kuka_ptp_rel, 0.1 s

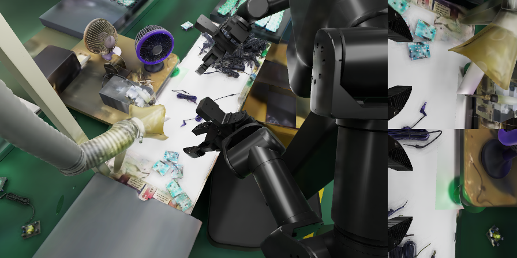R joints 37 -38 4 -128 -70 31 -52, 266 -306 78, 47 -16 -87, -31 -95 0, 69. L joints 2 48 -61 -129 53 20 58, 263 79 113, 66 -17 -73, -26 -97 0, 68. Camera 209 492 849, 6 -53 -85, -99 -11 0

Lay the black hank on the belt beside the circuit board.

R: PTP_REL {A1 -1.71, A2 0.91, A3 2.29, A4 0.14, A5 1.24, A6 0.77, A7 -1.15}
R: GRIP(70.1)
L: GRIP(68.1)
